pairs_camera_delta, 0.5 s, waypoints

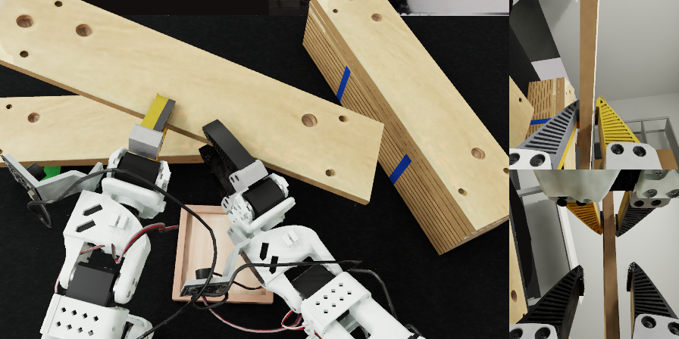R -37 -26 417, -58 -79 21, 23 -40 -88, 26. L -79 -53 402, 24 -87 44, 25 -38 -89, 8. Camera 573, 3 -43 -90

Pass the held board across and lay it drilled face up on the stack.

R: position x=+2 y=-8 z=-10 rotation rx=+1.6 ry=-0.7 rz=+1.2 grip=-26 | L: position x=+0 y=+0 z=+1 rotation rx=-0.1 ry=+0.0 rz=+0.5 grip=-8
